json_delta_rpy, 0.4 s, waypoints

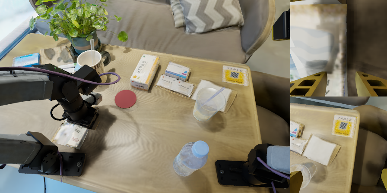R 268 -352 300, 45 1 -89, -1 -100 -2, 94. L 135 229 18, -3 1 -100, -24 -97 -1, 33. Camera -82 0 551, 54 4 -84, 5 -100 -2

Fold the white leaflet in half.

{"right": {"position": {"x": 0.0, "y": 0.0, "z": 0.1}}, "left": {"position": {"x": 4.0, "y": -1.0, "z": 64.2}, "rotation": {"roll": -1.2, "pitch": -1.6, "yaw": -0.3}, "grip": 0.49}}
